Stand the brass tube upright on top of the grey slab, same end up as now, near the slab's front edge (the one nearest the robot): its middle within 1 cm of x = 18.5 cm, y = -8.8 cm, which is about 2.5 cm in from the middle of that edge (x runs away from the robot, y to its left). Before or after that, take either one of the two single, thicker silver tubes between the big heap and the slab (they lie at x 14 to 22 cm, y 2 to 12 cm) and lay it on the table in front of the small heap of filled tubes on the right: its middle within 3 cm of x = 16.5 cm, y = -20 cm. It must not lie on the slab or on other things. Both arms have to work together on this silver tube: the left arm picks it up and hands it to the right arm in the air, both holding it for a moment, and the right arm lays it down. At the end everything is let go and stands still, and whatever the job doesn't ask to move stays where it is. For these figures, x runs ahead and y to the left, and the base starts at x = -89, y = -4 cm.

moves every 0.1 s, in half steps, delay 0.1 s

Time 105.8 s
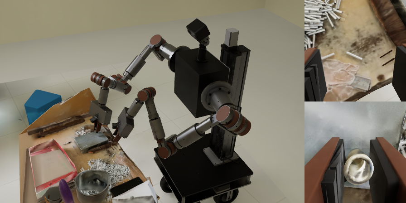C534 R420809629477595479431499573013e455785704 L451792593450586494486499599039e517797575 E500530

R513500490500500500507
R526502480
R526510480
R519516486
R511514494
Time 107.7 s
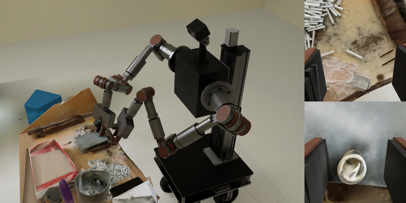C534 R425811626478595479431500572033e457785703 L451793593453588493479496598039e517795576 E500530

R497448501490500498500 L487534495533432468491e480464517
R495430502476504494500 L486536492530422465491
R491420507466506488500e475504524 L486538496529414462493
R486418512459506485495e477514529 L489538500520424467493
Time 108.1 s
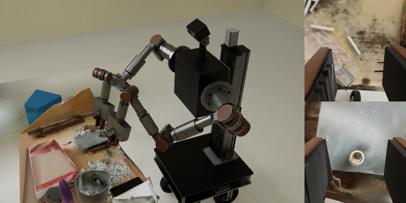C534 R425798625481593468432511572033e454784704 L449801591479598496430488570026e513788581 E500530

R483412514451508481495 L490540498513432469495
R486418513452508480493 L497542507507458479500
R486422513457506479493 L501542513502480490500
R492446509471504486494 L503532512500492496500e502512479
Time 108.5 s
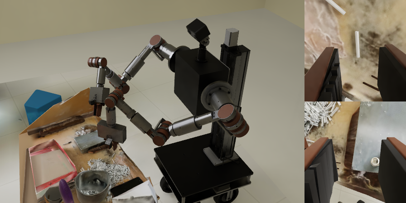C534 R422780628491578439439545566025e452787708 L447810592498600500406498534021e510782581 E500530

R493466506481502490500 L504524510e501512472
R497484503492500494500 L502512501
R499496502 L503504499
hold
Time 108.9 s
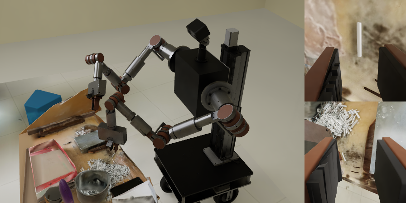C534 R421773629495570429444557560021e452788709 L448814594500600500405500532021e510784579 E500530

hold
hold
L499510506500498500495
L498520510500498500495
L502530512e504514480
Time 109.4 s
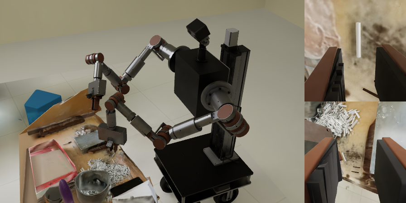C534 R421773630495571429444557560021e452788709 L448815594500600500405500532017e510784578 E500530

L505534515e505516472
L505526509
L504516506
L501506503e499502482
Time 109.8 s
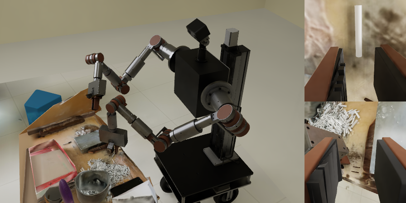C534 R421773630495571429444557560021e452788709 L448821597500600500405500532016e511787576 E500530

Le497498481
hold
hold
hold
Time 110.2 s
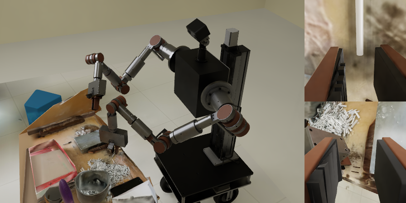C534 R421773630495571429444557560021e452788709 L449821598500600500405500532016e511787574 E500530

L500500500500500500495
L500500500500500500495
L500500500500500500495
L500502500500500500495
L500500500500500500495
